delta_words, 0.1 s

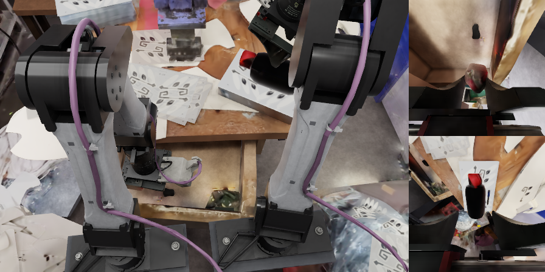R 164 520 508, -30 94 15, 46 0 89, 86. L -170 756 306, 0 100 1, -15 1 -99, 45. Camera 699, 0 87 49, 100 0 0

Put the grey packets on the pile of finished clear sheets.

R right 0 tipaway 0 open 1 L left 1 up 18 near 8 tipnear 1 close 45
